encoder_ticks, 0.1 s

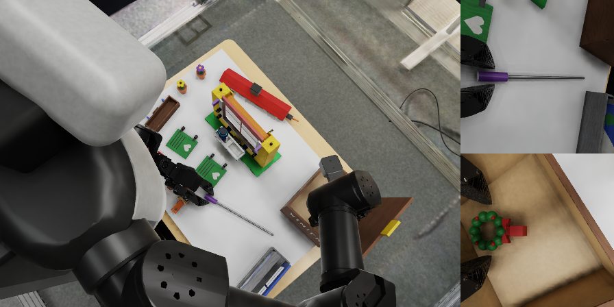R joints -51 -48 83 -87 -10 60 44, 388 -365 84, -4 -13 -99, 92 -39 1, 75. L joints 13 20 -53 -96 -12 30 -11, 150 -82 14, 24 -59 -77, -93 -37 0, 22. Camera 117 -236 1142, 15 19 -97, 78 -62 0
1470,1501,2997,1062,1934,2730,2544,75,2196,2275,1446,957,1917,2393,1921,22

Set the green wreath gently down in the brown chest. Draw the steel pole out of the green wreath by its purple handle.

1459,1490,2995,1034,1934,2749,2555,75,2203,2285,1446,919,1915,2421,1917,21
